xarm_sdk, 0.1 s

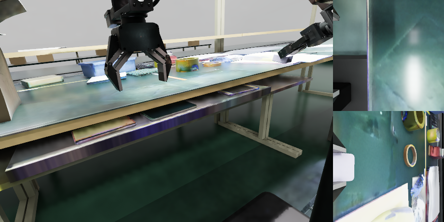R 129 -300 56, 83 1 -56, 1 -100 0, 44. L 108 280 44, 0 -1 -100, 0 -100 1, 94. Camera -246 418 126, 82 -44 -35, -50 -86 -9
right.set_servo_cartesian([128.7, -299.9, 56.0, -179.8, -55.9, 0.1])
right.set_gripper_position(350)
left.set_servo_cartesian([108.0, 279.5, 44.0, 179.7, 0.0, 0.0])
left.set_gripper_position(747)

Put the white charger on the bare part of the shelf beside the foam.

right.set_servo_cartesian([93.5, -302.5, 40.8, -180.2, -55.9, 0.5])
right.set_gripper_position(201)
left.set_servo_cartesian([108.1, 279.6, 43.9, 179.6, -0.1, 0.1])
left.set_gripper_position(743)
